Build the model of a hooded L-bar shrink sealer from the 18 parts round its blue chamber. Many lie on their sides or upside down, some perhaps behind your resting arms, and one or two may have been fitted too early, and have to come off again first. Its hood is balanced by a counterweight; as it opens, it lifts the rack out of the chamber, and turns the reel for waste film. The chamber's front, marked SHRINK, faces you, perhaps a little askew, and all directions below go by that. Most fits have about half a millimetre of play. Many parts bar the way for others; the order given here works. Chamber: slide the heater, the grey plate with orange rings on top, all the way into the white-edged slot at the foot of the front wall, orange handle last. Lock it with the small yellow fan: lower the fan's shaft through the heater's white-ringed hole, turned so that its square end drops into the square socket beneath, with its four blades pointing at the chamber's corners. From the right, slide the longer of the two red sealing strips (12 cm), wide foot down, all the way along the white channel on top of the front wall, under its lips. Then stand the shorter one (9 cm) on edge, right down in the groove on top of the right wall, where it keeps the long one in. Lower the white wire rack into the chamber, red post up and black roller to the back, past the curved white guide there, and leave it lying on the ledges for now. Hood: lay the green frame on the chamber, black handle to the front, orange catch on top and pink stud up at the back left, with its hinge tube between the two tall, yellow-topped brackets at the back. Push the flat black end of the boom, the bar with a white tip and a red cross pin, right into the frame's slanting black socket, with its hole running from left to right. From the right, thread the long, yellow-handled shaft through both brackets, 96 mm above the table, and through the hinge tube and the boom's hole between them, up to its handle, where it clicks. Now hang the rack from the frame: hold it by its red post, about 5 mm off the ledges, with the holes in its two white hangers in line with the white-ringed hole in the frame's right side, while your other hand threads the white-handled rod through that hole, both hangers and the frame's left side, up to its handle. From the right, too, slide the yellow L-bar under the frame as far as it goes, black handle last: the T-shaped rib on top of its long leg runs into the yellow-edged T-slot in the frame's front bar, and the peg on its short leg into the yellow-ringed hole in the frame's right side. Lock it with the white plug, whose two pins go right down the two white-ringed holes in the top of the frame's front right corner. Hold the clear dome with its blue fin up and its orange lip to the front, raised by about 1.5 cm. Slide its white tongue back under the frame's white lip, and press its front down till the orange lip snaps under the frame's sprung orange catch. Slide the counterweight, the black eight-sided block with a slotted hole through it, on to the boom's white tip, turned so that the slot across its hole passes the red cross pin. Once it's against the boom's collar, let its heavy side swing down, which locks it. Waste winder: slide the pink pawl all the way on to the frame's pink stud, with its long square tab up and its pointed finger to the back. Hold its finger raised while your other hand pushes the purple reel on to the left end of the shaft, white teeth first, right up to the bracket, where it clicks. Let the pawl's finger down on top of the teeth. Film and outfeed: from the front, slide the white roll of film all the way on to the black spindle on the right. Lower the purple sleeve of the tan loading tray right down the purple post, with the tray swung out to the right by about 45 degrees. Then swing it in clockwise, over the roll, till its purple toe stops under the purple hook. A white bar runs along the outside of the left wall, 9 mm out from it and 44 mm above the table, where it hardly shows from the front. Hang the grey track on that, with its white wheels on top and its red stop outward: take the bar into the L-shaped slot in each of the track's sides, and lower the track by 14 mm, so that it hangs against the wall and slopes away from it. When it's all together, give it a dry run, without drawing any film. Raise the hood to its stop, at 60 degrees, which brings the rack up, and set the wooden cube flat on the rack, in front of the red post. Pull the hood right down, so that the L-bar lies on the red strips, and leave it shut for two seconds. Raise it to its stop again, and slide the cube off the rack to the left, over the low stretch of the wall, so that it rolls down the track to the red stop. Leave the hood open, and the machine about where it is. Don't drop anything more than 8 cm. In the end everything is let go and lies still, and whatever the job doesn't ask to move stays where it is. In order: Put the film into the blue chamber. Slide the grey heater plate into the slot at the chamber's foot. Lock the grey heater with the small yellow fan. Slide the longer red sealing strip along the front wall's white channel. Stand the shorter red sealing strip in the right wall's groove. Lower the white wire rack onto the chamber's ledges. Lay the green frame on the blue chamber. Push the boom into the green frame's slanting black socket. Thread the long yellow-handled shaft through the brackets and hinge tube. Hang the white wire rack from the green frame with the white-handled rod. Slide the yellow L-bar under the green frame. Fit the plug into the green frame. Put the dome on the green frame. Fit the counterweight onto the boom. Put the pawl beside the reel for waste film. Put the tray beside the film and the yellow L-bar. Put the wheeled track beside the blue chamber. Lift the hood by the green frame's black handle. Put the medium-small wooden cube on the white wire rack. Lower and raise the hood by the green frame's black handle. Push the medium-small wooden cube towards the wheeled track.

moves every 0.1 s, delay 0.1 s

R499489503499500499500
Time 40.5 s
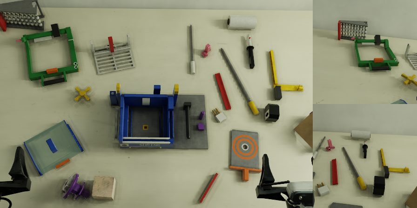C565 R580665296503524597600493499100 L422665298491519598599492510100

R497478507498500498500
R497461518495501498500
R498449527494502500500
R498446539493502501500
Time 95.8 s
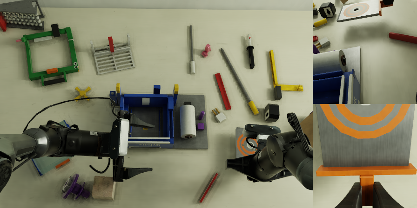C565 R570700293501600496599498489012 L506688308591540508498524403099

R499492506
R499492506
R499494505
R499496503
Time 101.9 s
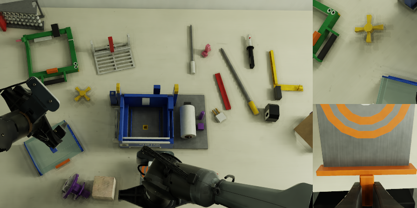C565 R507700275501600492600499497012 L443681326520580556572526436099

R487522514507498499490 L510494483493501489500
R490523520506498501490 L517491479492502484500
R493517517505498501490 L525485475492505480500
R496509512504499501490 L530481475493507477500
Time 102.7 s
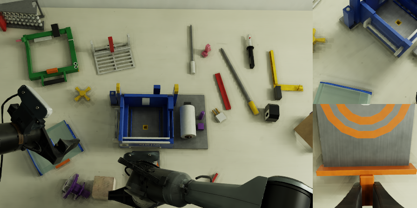C565 R503707279502600497600498500012 L457671314554572544570492429099

R500500504 L512489493500504492500
R501500503 L510489495501504493500
L510489495501504493500
L509489495501503493500
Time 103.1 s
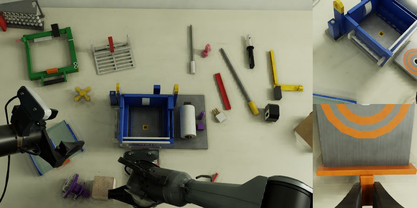C565 R503707280501600498600499500012 L460668312559568542567488426099

L508491496501503494500
L507491497501503494500
L507492497501503495500
L507492496501502495500
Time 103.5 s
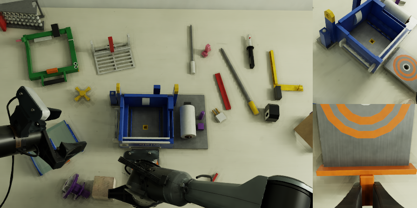C565 R503707280501600498600499500012 L462665311565564541564484425099

L506493497501502496500
L504496498500502497500
L502498499
L502499500
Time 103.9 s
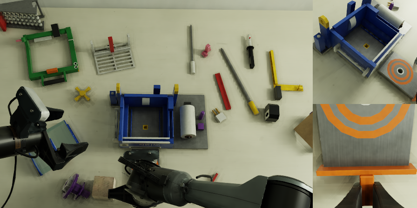C565 R503707280501600498600499500012 L463664311566563541563483424099

hold
hold
hold
hold
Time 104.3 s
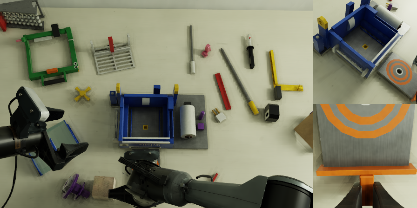C565 R503707280502600498600498500012 L463664310567562541562483423099

hold
hold
hold
hold
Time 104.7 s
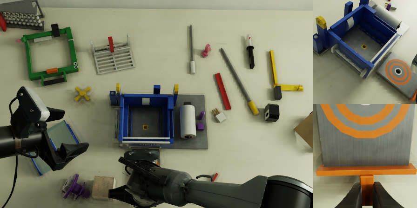C565 R504707280502600498600498500012 L463664311567562540562483423099

R500499500499500500506
hold
R500499502
R499499504
R499498505
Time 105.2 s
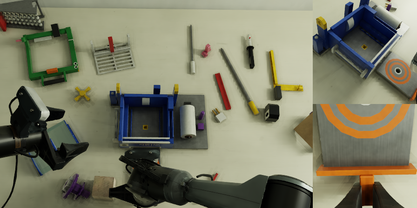C565 R504707281502600498600498499012 L463664311567562540562483423099

R498498504
R497498505
R497498506
R497499508
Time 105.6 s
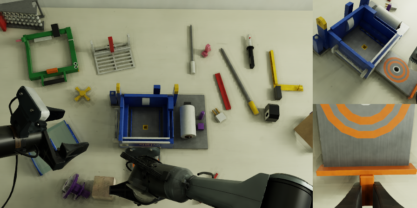C565 R504707282501600498600499499012 L463664311567562540562483423099

R498499510500500500500
R498500510
R499500510
R499501511
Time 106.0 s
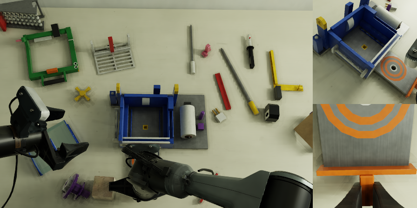C565 R503706284500600499600500499012 L463664311567562540562483423099

R499501509
R499501510500500499500
R500501511
R500501511
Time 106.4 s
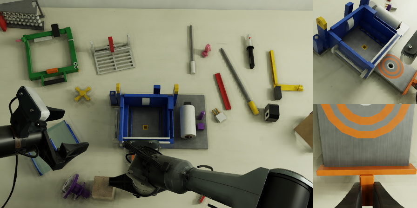C565 R503706287500600498600500499012 L463664311567562540562483423099

R499501512
R499502512
R499501512
R500501512
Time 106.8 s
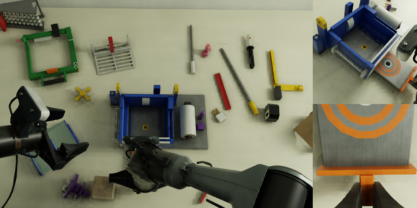C565 R503706288500600498600500499012 L463664311567562540562483423099

R500502514
R500502515
R500500500500500500500
hold
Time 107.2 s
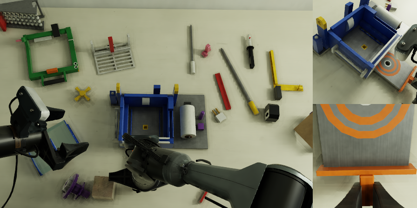C565 R503706289501600497600499500012 L463664311567562540562483423099

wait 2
R500500502
R500500503
R499499505
R499498507
R499498508501500499500
R499497510
R501498510
R502499509
R502501509
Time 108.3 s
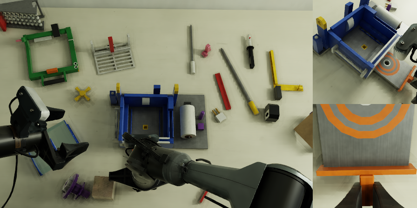C565 R503706289501600497600499500012 L463664311567562540562483423099

R502503509
R500504508
R497504507
R497502507
R496500507
R498500507
R501500507
R501500506
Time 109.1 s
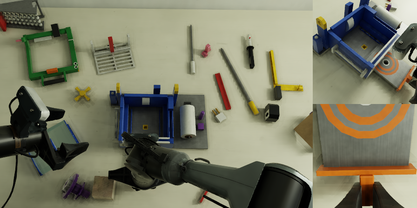C565 R503706290501600498600499499012 L463664311567562540562483423099

R501500506
R501500505
R501500505
R501500504
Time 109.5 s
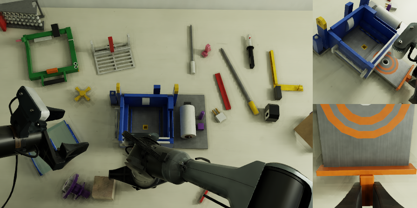C565 R503706290501600498600499499012 L463664311567562540562483423099

R500500504
R500500504
R500500504
R500500503
R499500502
hold
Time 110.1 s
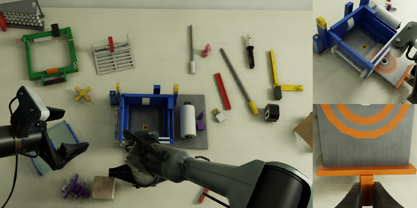C565 R503706292501600498600499499012 L463664311567562540562483423099

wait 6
R499500502501500501500
R499500505502501501500
R499500505
R500500506
R500500509
R501500511501500500500
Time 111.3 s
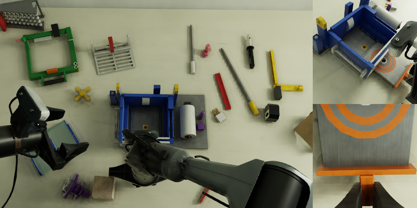C565 R503707292501600499600499499012 L463664311567562540562483423099

R501500512
R501500512
R501500511
R501500511
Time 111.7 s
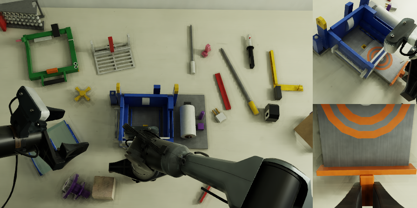C565 R503707296501600499600499499012 L463664311567562540562483423099

R501500511
R500500510
R500500510
R500500510
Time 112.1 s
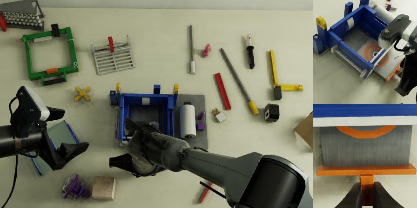C565 R503707299500600500600500498012 L463664311567562540562483423099

R500500509
R500500508
R500500508
R500500508
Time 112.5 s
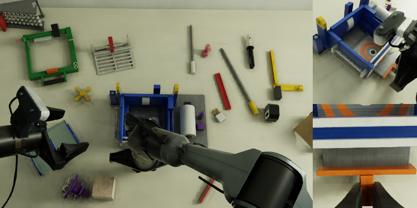C565 R503707302500600500600500499012 L463664311567562540562483423099

R500500508
R500500508
R500500507
R500500507
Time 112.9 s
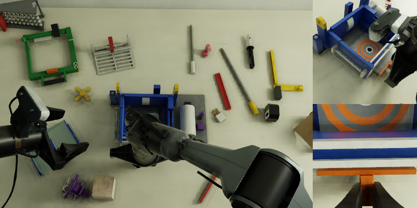C565 R503707304500600500600500499012 L463664311567562540562483423099

R500500507
R500500507
R500500507
R500500506
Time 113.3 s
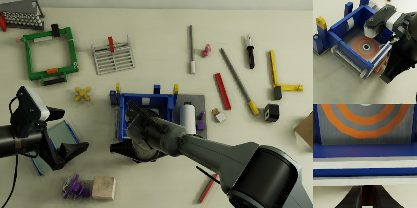C565 R503707308500600500600500499012 L463664311567562540562483423099

R500500505
R500500505
R500500504
R500500504
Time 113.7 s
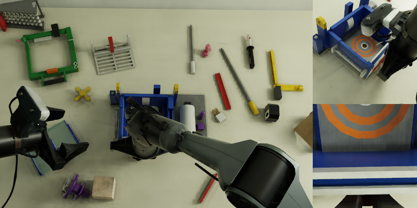C565 R503707308501600500600499499012 L463664311567562540562483423099

R500500503
R500500503
R501500503
R501500503
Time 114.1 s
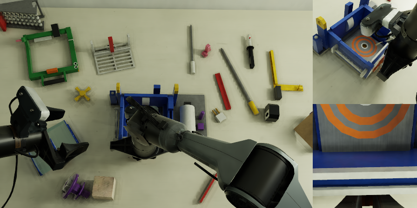C565 R503707308501600499600499499012 L463664311567562540562483423099

R501500503
R501500503
R501500502
R501500502
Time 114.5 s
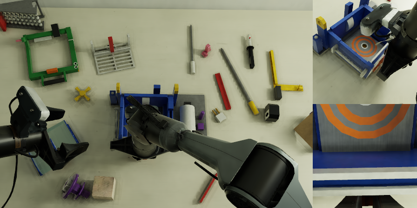C565 R503707308501600499600499499012 L463664311567562540562483423099

R500500502
R500500502501500500515
R501500502501500500515
R500501500501500500509
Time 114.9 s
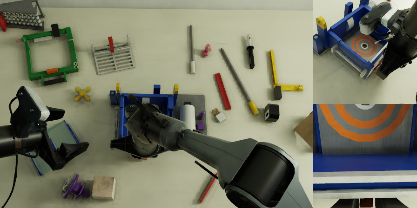C565 R503706309501600499600499499025 L463664311567562540562483423099

R500501497
R500501497
R500501498
R499501498
R499501498
R500501498
R500501498
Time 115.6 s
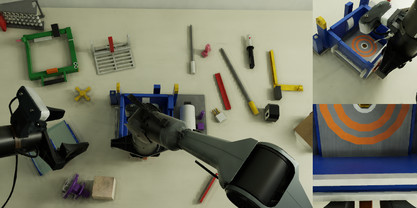C565 R503707309501600500600499499025 L463664311567562540562483423099

R500500498
hold
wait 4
R499494499 L500498504497499501500
R498487499 L500496509493498502500
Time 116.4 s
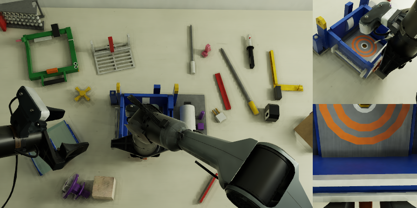C565 R503706310501600500600499499025 L463663312567562540563482424099

R497475496499499501500 L497495519487494505500
R494464493498498502500 L495495524483492507500
R488467489499494506500 L493499528482488509500
R482475484500490511500 L492502529482487510500
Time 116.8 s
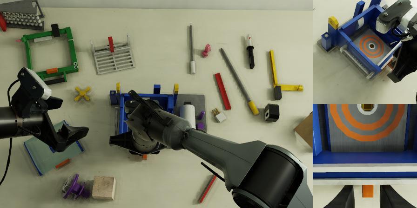C565 R502698310498600502600502501025 L462661320560572536570476432099

R476485481502486515500 L492507529483485510488
R474491479504485518500 L492510530484484511488
R473493481506485519500 L493515529485484511485
R473492482507486520500 L493519529485483511491
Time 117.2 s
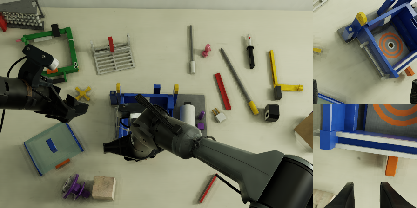C565 R495694304481598504597518516025 L460664330546584530582473450083

R475491485509486519500 L493524528486483511486
R477491486511487519500 L494527528487483512490
R481492488513488518500 L494531527488483513486
R485493491515489518500 L495534527489483513490
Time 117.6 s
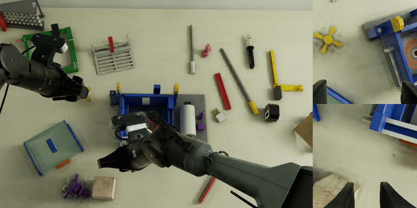C565 R489693300460591511588534533025 L458673339529593523593478471065

R490494494517491515513 L495536525491483514486
R494495497518492513513 L496537523492483514490
R495496499514495509507 L497526517495488511495
R497496502512497507511 L497526517497489510500
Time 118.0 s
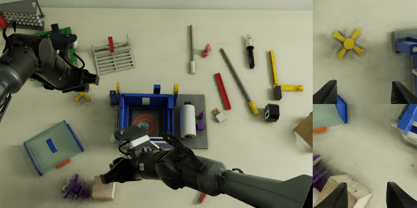C565 R487692298446582522579539548038 L457685346512598516599489492051

R499495503511498505511 L497529517497488512500
R500495503509498504506 L498526515498489511500
R501496503510498504500 L498515510499494507500
R501496504511498504500 L499504505501498504500
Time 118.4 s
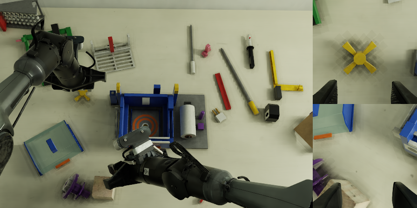C565 R487691299443577529576537554049 L456694350501599512600499503051

R508498503515498503510 L499498503
R514499502519497501510 L499497502
R520500503523497499516 L500498501
R524499506524498497511 L500498501
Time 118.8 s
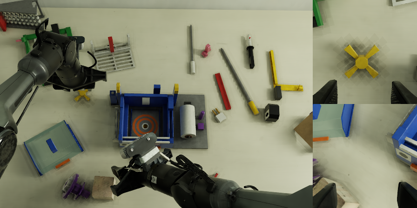C565 R491692299441570541574526563063 L456694351500599513600500504051

R528498508524500495516 L500498501
R531497509525501493511 L500498501
R532497509523501492516 L500498501
R530497509520502492511 L500498501
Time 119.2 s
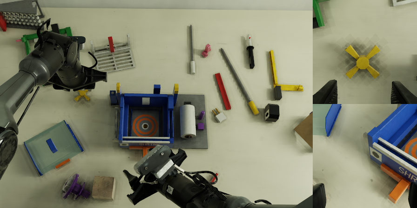C565 R503692301446560559574501567086 L456694351499599513600501503051

R525497508516502492505 L500498501
R515498506510501495500
R513498505508501496511
R512498504507501496511
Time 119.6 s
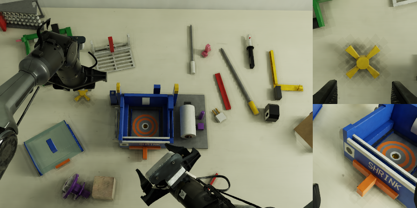C565 R508691303449556566574489566096 L456694351499599513600501503051

R513498503507501495506
R512498503506501496500
R511499503506501496500
R510499503506501496500
